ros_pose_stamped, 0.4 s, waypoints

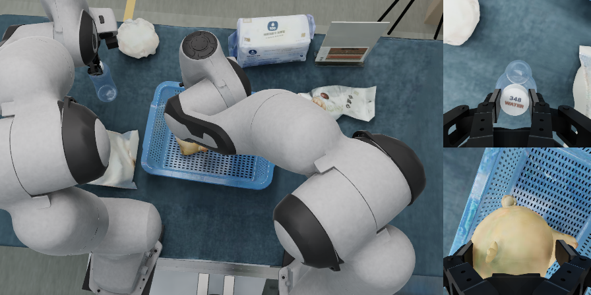R 366 115 156, 1 1 -100, -89 -46 -1, 85. L 418 416 176, -1 1 -100, -89 -45 1, 30. Camera -67 -15 1288, 28 5 -96, 20 -98 0
right_pose: {position: {x: 0.3656, y: 0.1155, z: 0.1564}, orientation: {x: -0.854, y: 0.520, z: -0.002, w: 0.005}}
right_gripper: {position: 0.0849}
left_pose: {position: {x: 0.4178, y: 0.4157, z: 0.1763}, orientation: {x: 0.851, y: -0.525, z: -0.007, w: 0.000}}
left_gripper: {position: 0.0304}

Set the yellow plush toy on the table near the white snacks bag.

right_pose: {position: {x: 0.3665, y: 0.1212, z: 0.1309}, orientation: {x: -0.856, y: 0.516, z: -0.002, w: 0.001}}
right_gripper: {position: 0.0850}
left_pose: {position: {x: 0.4152, y: 0.4130, z: 0.1764}, orientation: {x: 0.850, y: -0.527, z: -0.002, w: 0.000}}
left_gripper: {position: 0.0001}
